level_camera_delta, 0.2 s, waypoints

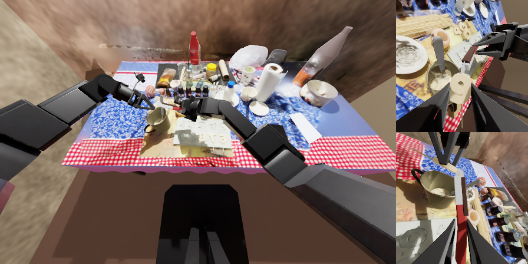R -86 415 367, -75 51 41, 21 -41 89, 21. L -216 385 354, 70 71 -1, 57 -57 -59, 37. Base. Camera 546, 0 87 50, 100 0 0

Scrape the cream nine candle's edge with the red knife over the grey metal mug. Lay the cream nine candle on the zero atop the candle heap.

R495503504500500500479 L500500500500500500463 B500500500
